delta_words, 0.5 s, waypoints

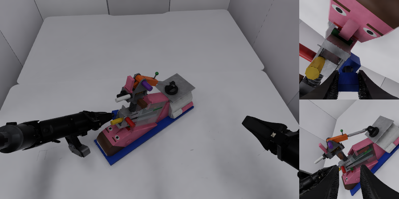R 216 367 236, -55 28 79, 65 74 19, 25. L -140 546 378, 72 42 55, -69 51 51, 21. Camera 688, 0 77 64, 100 0 0

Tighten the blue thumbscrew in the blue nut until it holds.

R right 0 tipaway 0 close 1 L right 1 down 1 tipleft 1 open 14
